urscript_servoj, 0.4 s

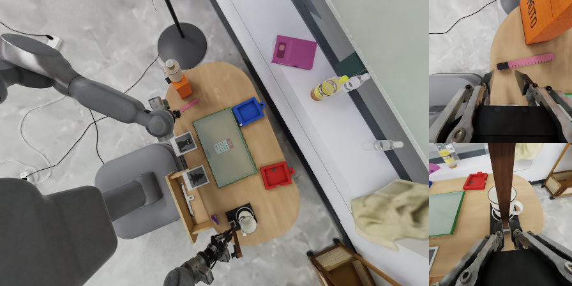R joints -68 25 -28 103 65 16 37, 348 -326 97, 74 -1 -67, -1 -100 0, 16. L joints 50 -46 24 -100 -110 -46 -88, 284 322 63, 2 37 -93, 100 -2 1, 46. Camera 411 54 841, 2 6 -100, 93 -37 0
servoj([-1.1891, 0.4362, -0.4963, 1.8059, 1.1351, 0.2818, 0.6488]) # right
rq_move(210) # right
servoj([0.8690, -0.7959, 0.4166, -1.7494, -1.9195, -0.8044, -1.5282]) # left
rq_move(123) # left

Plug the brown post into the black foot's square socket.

servoj([-1.1820, 0.4607, -0.5009, 1.7698, 1.1286, 0.2866, 0.6338]) # right
rq_move(255) # right
rq_move(122) # left
